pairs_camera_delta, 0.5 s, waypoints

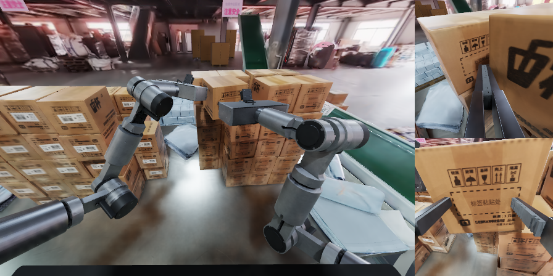R 82 -123 495, -28 -39 88, 96 -11 25, 76. L -29 -201 603, 44 -27 86, 88 29 -37, 0. Base. Head 0 36. Camera 754, 0 -81 -58

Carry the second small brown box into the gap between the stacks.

R: position x=-24 y=+6 z=-5 rotation rx=-0.3 ry=-1.8 rz=-0.1 grip=+1 | L: position x=-27 y=+7 z=-8 rotation rx=-0.2 ry=-1.9 rz=-0.2 | base forward=+0 left=+0 turn_left=+0.0
